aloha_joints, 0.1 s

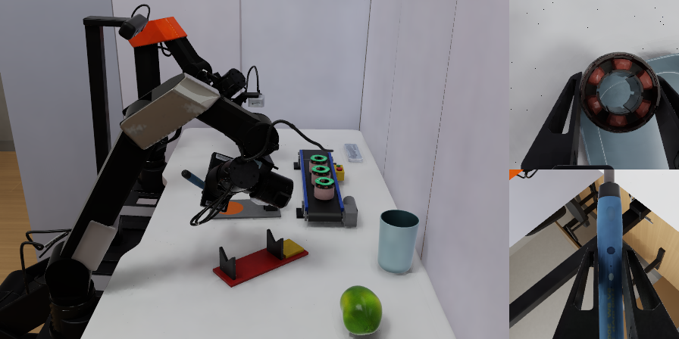R joints 11 116 -87 84 55 -5, 222 -145 120, -43 75 -51, -18 -62 -76, 15. L joints -27 85 -39 -1 15 -15, 311 232 72, 64 -5 -77, -8 -100 0, 44. Camera 354 -1099 573, -3 92 -40, 100 4 0
[-0.465, 1.484, -0.674, -0.023, 0.255, -0.255, 0.47, 0.192, 2.027, -1.512, 1.469, 0.954, -0.094, 0.16]

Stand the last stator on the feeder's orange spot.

[-0.585, 1.511, -0.705, -0.001, 0.295, -0.295, 0.35, 0.192, 2.027, -1.512, 1.469, 0.954, -0.094, 0.00]
